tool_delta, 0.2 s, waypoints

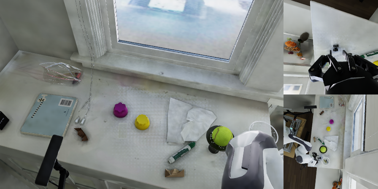R 356 715 250, 1 91 41, -100 1 1, 50. Camera 761, 1 80 60, 100 -1 0

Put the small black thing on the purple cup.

R497502511498497499499
